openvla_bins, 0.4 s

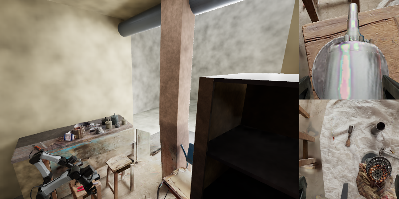R -466 732 1147, 33 80 50, 67 18 -72, 98. L -808 839 1630, 56 68 47, 46 21 -86, 78. Camera 1274, 0 -98 -22

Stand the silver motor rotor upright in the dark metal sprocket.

128 128 128 128 128 128 255 130 131 129 127 127 129 194
